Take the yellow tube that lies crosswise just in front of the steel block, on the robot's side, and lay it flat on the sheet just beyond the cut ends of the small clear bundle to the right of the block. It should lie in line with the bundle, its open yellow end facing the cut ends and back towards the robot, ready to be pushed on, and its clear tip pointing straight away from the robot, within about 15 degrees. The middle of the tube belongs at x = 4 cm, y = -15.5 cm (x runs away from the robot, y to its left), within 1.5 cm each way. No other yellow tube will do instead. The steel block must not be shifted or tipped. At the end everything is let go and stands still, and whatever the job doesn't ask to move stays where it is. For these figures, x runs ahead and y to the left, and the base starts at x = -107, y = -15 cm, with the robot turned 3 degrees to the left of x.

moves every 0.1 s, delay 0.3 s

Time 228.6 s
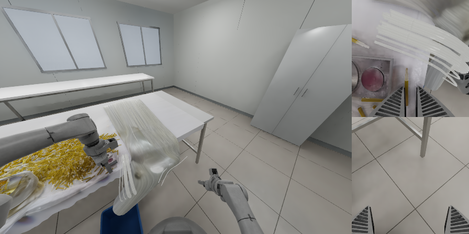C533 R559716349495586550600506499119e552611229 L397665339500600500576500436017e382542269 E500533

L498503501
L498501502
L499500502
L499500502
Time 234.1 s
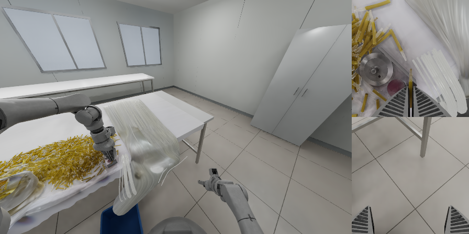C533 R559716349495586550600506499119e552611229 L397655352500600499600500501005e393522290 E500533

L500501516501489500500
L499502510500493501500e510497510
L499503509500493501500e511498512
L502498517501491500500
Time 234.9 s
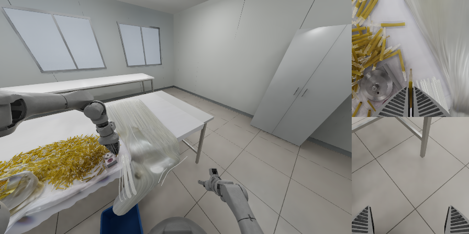C533 R559716349495586550600506499119e552611229 L398654363500600501597500526005e400521299 E500533

L499507511500490500500
L499507508499492501500
L499508506499494501500
L500510506500494500500
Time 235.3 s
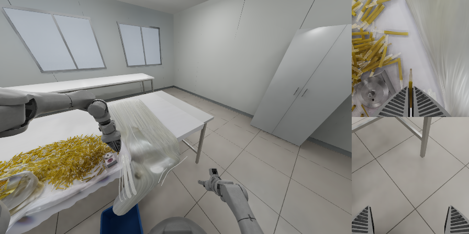C533 R559716349495586550600506499119e552611229 L398655367500600501593499537005e404523302 E500533

L500510505500494500500
L499509504499495501500
L499506502
L500507501500498500500
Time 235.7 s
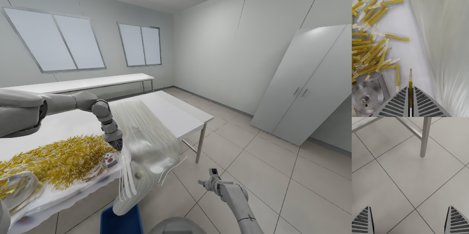C533 R559716349495586550600506499119e552611229 L399657370500600501589500545005e407525305 E500533

L500508501
L500508502500498500500
L501507501500498500500
L501505500
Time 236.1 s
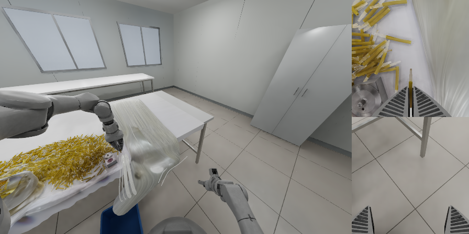C533 R559716349495586550600506499119e552611229 L398659371499600501588500548005e409527307 E500533

L500505500
L500506500
L501506499
L500506498
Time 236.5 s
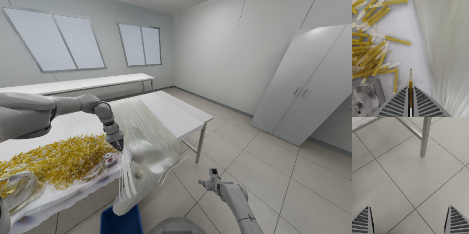C533 R559716349495586550600506499119e552611229 L398661371499600501587500549005e410528308 E500533

L499506499
L499506499
L499505499
L499504499
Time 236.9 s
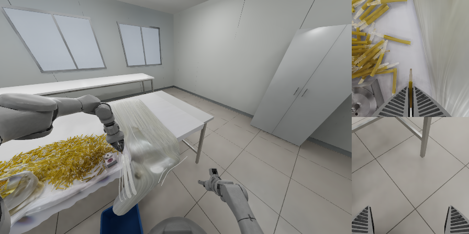C533 R559716349495586550600506499119e552611229 L399662372500600501587500549005e411529308 E500533

L499505500
L498505500
L498505499
L499505498
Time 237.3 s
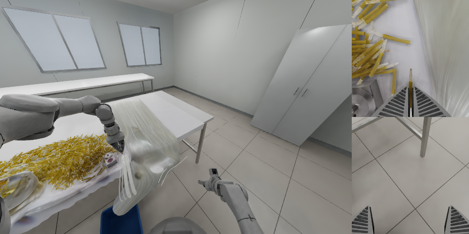C533 R559716349495586550600506499119e552611229 L399663372500600501587500549005e411530308 E500533

L499505498
L499505499
L499505499
L499505499
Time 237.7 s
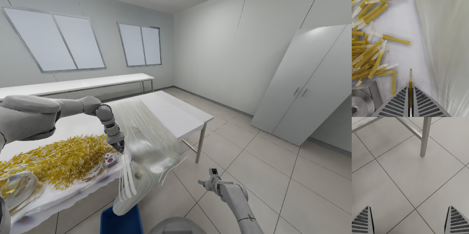C533 R559716349495586550600506499119e552611229 L399664371500600501587500549005e412531309 E500533

L499504499
L499503498e497505498
L499502498
L497505494
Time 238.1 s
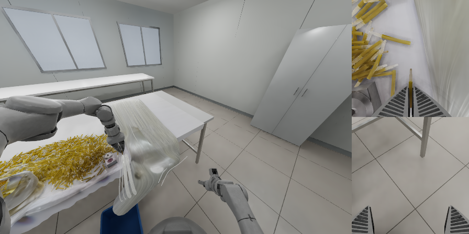C533 R559716349495586550600506499119e552611229 L399665372500600501587500550005e412531309 E500533

L498504496
hold
hold
hold
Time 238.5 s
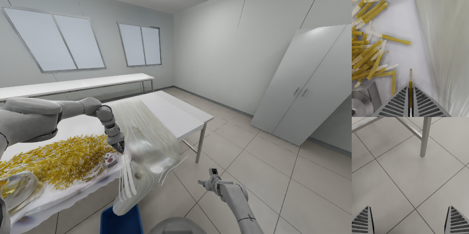C533 R559716349495586550600506499119e552611229 L399665372500600501587500549005e411532309 E500533

hold
hold
hold
hold
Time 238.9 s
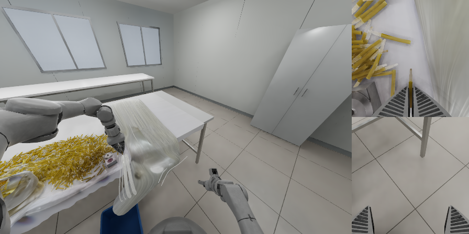C533 R559716349495586550600506499119e552611229 L399666371499600501587500549005e411532309 E500533

L500500500500499500519
L500500500500499500519
L502500501500500500512
L503500501
L502500501
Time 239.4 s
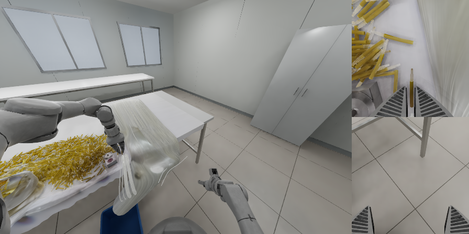C533 R559716349495586550600506499119e552611229 L398666371499600501587501550021e411532308 E500533

hold
hold
L500498500
L500497500
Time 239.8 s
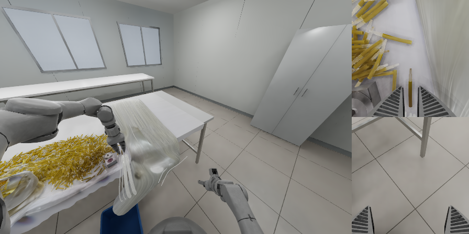C533 R559716349495586550600506499119e552611229 L399666371499600501587501549023e411532308 E500533

L500492501
L500488502
L500485501
L500484501
L500483501
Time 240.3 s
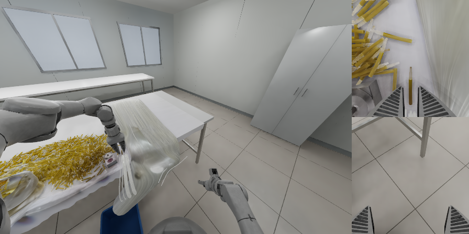C533 R559716349495586550600506499119e552611229 L399663371499600500587501549023e410531308 E500533

L500485500
L500486499
L501485498
L501484498
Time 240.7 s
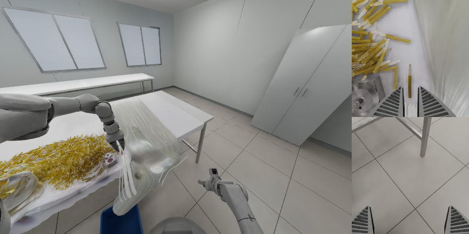C533 R559716349495586550600506499119e552611229 L399658371499600500587501549023e408528306 E500533

L501484498
L500487499
L501487498
L502487496e497484495
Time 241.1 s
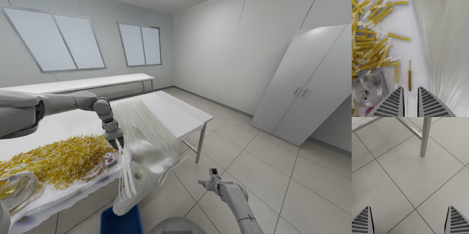C533 R559716349495586550600506499119e552611229 L400652369499600500587501549023e404523303 E500533

L503487496e498483496
L503487504
L501493504
L499498501
